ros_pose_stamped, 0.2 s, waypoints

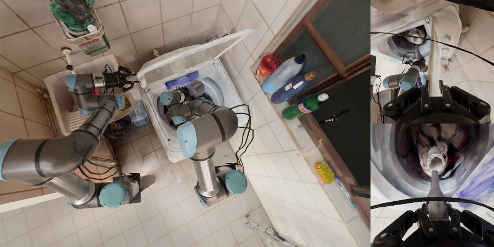R 574 -173 -104, 33 -63 -71, 88 47 -1, 62. L 586 163 151, 21 -91 -35, 95 11 30, 34. Camera 102 -8 993, 24 -7 -97, -10 -99 5
right_pose: {position: {x: 0.5741, y: -0.1730, z: -0.1041}, orientation: {x: 0.472, y: 0.794, z: -0.202, w: 0.326}}
right_gripper: {position: 0.0625}
left_pose: {position: {x: 0.5864, y: 0.1630, z: 0.1514}, orientation: {x: 0.608, y: 0.553, z: -0.277, w: 0.497}}
left_gripper: {position: 0.0339}

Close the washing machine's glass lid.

right_pose: {position: {x: 0.5819, y: -0.1649, z: -0.1593}, orientation: {x: 0.472, y: 0.794, z: -0.202, w: 0.327}}
right_gripper: {position: 0.0221}
left_pose: {position: {x: 0.5865, y: 0.1628, z: 0.1516}, orientation: {x: 0.608, y: 0.553, z: -0.278, w: 0.498}}
left_gripper: {position: 0.0335}
